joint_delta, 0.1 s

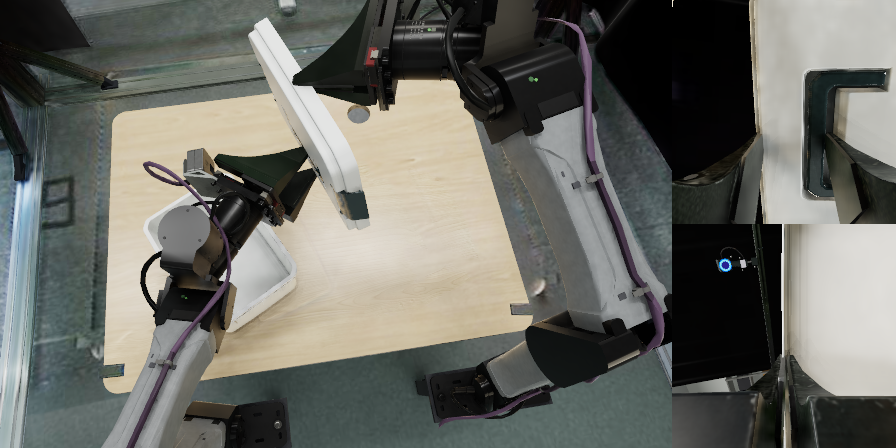R joints 13 98 114 -38 -55 73, 356 19 450, 33 92 -21, -8 -19 -98, 2. L joints -14 68 36 32 25 -99, 336 37 295, 77 -64 0, 10 13 99, 49. Camera 50 35 826, 34 -5 -94, -15 -99 0

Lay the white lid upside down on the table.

R499508504501507509498 L497501496499502500515
